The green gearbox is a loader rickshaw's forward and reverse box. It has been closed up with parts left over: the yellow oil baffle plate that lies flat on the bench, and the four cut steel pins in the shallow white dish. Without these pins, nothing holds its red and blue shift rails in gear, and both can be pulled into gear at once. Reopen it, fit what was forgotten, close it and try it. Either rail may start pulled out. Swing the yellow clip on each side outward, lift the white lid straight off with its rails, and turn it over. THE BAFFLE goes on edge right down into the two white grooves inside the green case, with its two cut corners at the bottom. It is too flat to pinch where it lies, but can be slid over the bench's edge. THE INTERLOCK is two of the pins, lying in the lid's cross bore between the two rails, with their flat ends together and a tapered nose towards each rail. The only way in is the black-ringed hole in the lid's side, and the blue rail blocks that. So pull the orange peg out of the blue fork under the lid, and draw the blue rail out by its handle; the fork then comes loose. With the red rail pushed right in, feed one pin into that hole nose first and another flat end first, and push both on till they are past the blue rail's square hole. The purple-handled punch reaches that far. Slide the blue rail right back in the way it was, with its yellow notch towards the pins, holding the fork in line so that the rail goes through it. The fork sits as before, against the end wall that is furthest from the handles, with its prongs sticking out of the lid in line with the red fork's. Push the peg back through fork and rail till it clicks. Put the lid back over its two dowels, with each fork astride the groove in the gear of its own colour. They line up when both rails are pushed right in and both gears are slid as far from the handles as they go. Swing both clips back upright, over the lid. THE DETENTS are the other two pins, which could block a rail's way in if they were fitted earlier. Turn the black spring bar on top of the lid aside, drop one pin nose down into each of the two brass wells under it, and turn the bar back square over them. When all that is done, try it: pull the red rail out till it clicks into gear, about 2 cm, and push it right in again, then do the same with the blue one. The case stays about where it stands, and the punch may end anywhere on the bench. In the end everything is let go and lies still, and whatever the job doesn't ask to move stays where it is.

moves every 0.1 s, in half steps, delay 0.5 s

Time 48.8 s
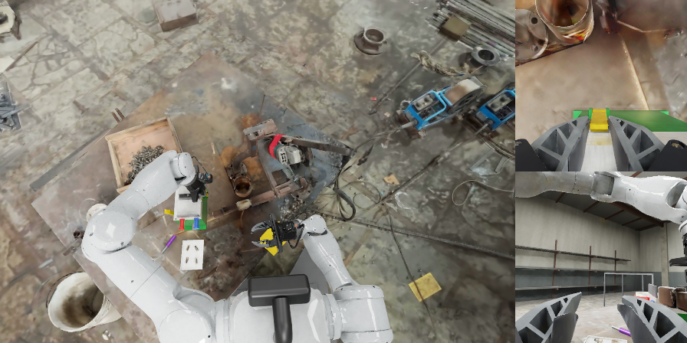C566 R490755305408467480479500598039e574749248 L443766355521598501504500400016e407663289

L534514500
L522512499
L512506499
L506502498
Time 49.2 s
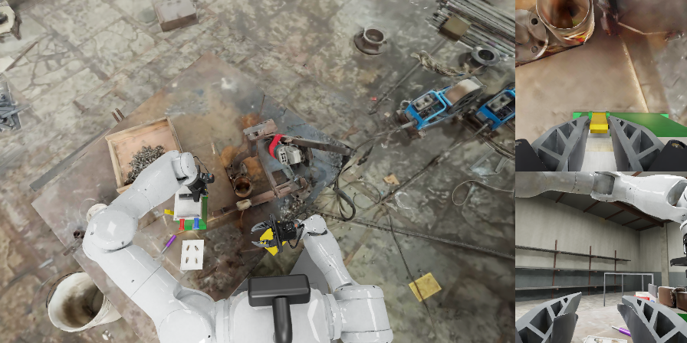C566 R490755305408467480479500598039e574749248 L446767355520598501505500400016e408663290

L504500498500502498514
L504500498500502498514
L502500498500500500509e506492502
Le506492502
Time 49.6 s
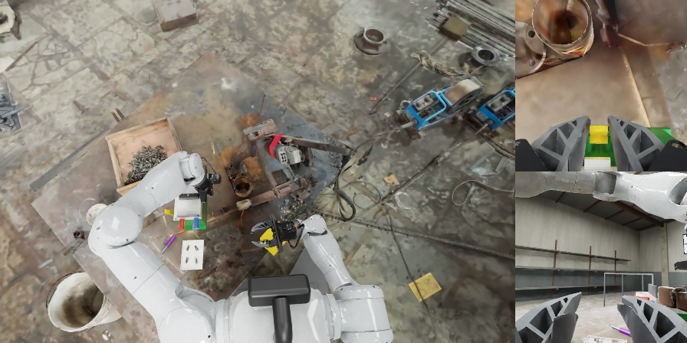C566 R490755305408467480479500598039e574749248 L451769355520598501505500400016e410664292

hold
hold
L498482496500500502511
L492464494500500504511
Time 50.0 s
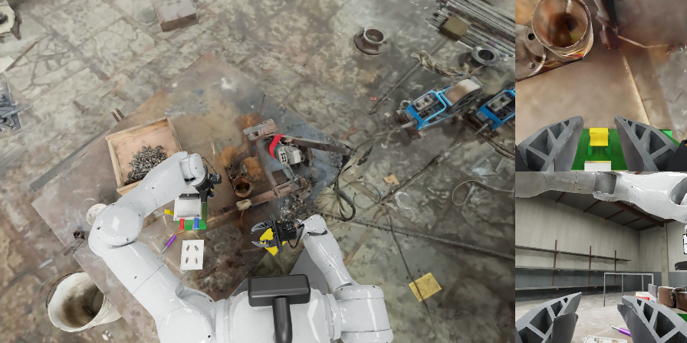C566 R490755305408467480479500598039e574749248 L451769355521598501505500400029e410664292

L484432491500500506505
L475410489500500508500
L453418488501500512500
L433438483501500516500
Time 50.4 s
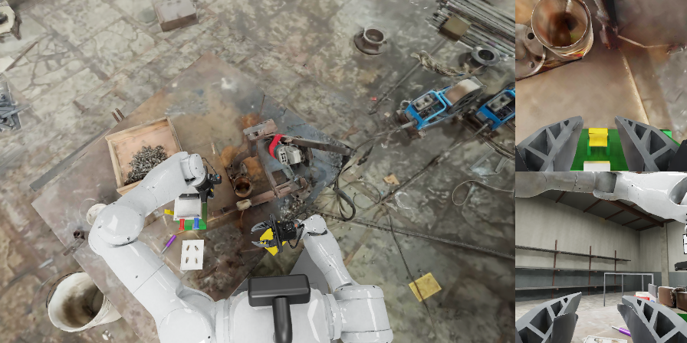C566 R490755305408467480479500598039e574749248 L451768355521598501504500400032e411662292

L419470476499500518500
L413490476499500518500
L433512479499500514500
L457522486500500508500
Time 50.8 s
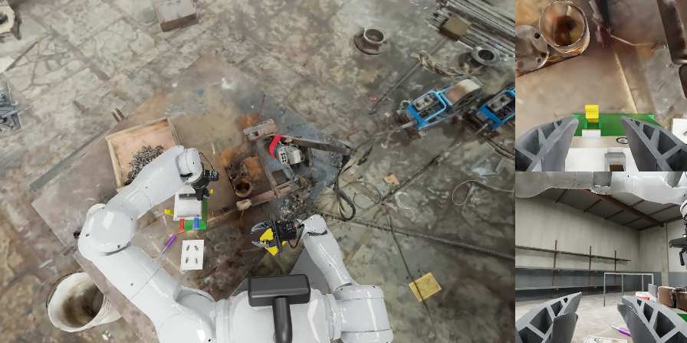C566 R490755305408467480479500598039e574749248 L446753352514599500504500400039e408655286

L480526491
L492526496
L498516498
L496506498
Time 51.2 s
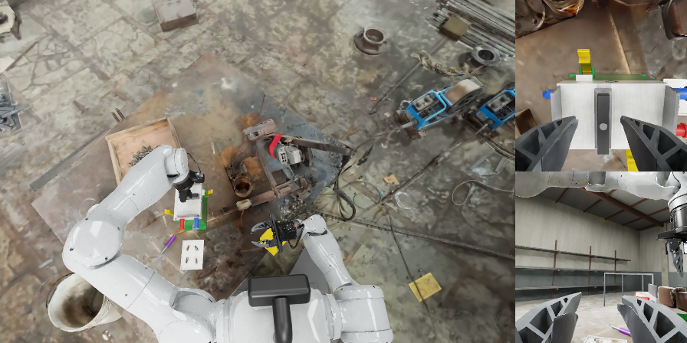C566 R490755305408467480479500598039e574749248 L431749348503600500504500400039e406651281

hold
hold
hold
hold
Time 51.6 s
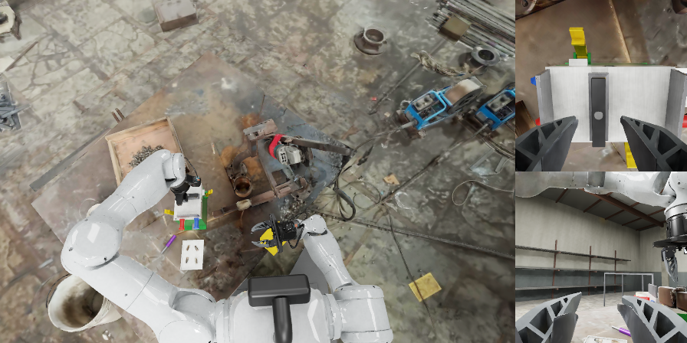C566 R490755305408467480479500598039e574749248 L428754347501600500504500400039e405652280

hold
hold
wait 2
Re527492513
Re551484526
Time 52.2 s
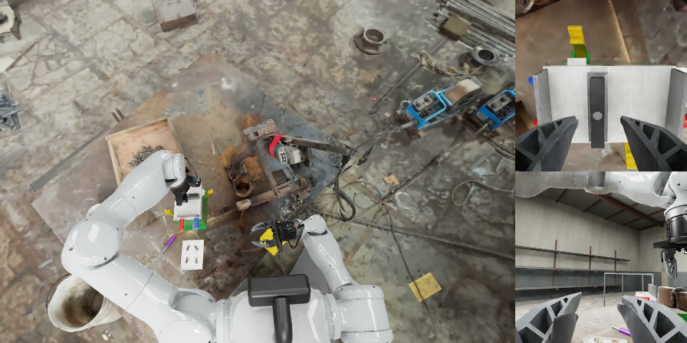C566 R490755305408467480479500598039e575749248 L428754347501600500504500400039e405652280

R500504496e558478535
R500504496e556474541
R500506496e552472545
R500506494e548468546
R500506496e544466548
R500504496e538464552
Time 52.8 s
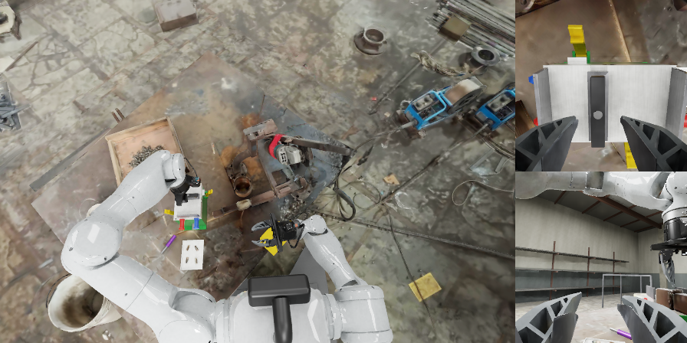C566 R490754306408466481480500598039e582746252 L427754347500600500504500400039e405652280

R500504496e534462554
R500504496e527460555
R500504496e518466547
R500504496
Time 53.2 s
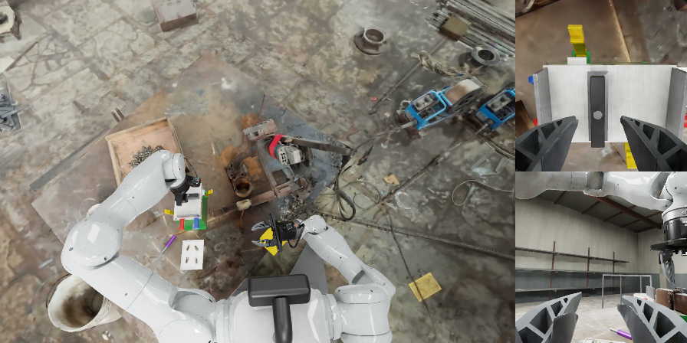C566 R490754305408466481480500598039e592740261 L427754347500600500504500400039e405652280

hold
hold
hold
hold
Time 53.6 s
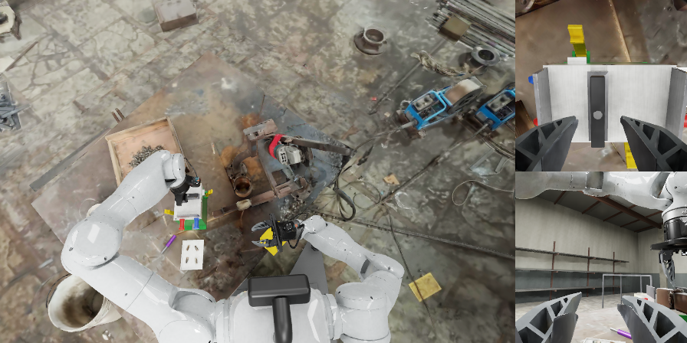C566 R490755305408467481480500598039e597734270 L427754347500600500504500400039e405652280

L500516502
L502530502
L502532502
L504526502
L504514502
L504504502
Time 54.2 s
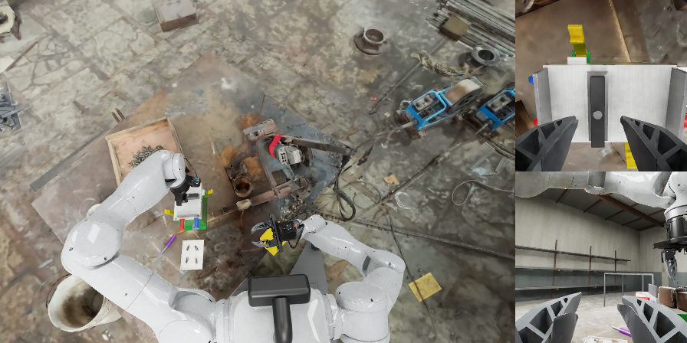C566 R490755305408467480479500598039e598732272 L427755347500600500504500400039e405653281

L504498504502500500460
L504498504502500500460
L504498502500500500476
L506498500500500500479
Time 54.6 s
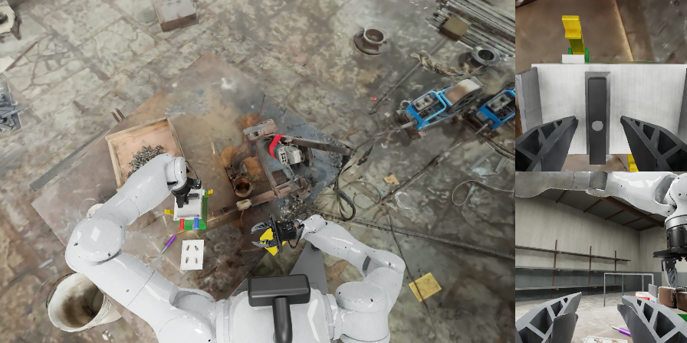C566 R490755305408467480479500598039e598732272 L427761347500600499504499400039e405655282

L506498502500500500479
L504498502500500500479
L504498502
L504498502
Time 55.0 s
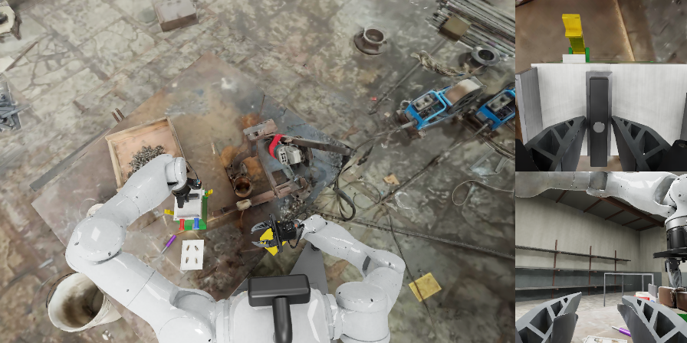C566 R490755305408467480479500598039e598732272 L427761347500600500504500400022e405655283

L504498502
L504498502
L504498502
L504498500
L504500500
L504500500
L504498500
L504498500
L504500500
L504500500
L504500500
L504498500
L504498500
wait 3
L502486500
L500472500
L500458502
L496456502
L494436502
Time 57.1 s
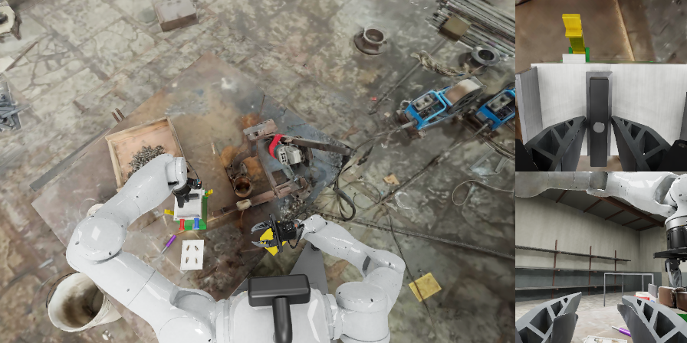C566 R490755305408467480479500598039e598732272 L427761347500600500505500400022e405655282

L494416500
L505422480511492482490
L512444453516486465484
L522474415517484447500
